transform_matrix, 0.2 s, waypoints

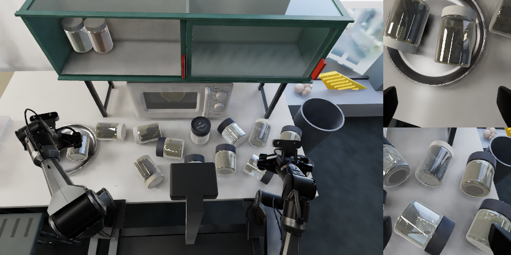R 128 -325 217, 68 -17 -71, -15 -98 10, 99. L 180 434 204, 32 21 -93, 28 -95 -12, 99. Camera -197 -5 918, 54 -3 -84, -1 -100 2
right matrix: 0.718 -0.151 0.679 0.128 -0.043 -0.984 -0.173 -0.325 0.694 0.095 -0.713 0.217; gripper: 0.099
left matrix: 0.907 0.277 0.317 0.180 0.219 -0.953 0.207 0.434 0.359 -0.119 -0.926 0.204; gripper: 0.099

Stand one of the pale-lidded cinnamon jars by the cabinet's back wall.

right matrix: 0.718 -0.151 0.679 0.128 -0.042 -0.984 -0.173 -0.325 0.694 0.096 -0.713 0.217
left matrix: 0.964 0.184 0.192 0.229 0.179 -0.983 0.046 0.451 0.197 -0.010 -0.980 0.159
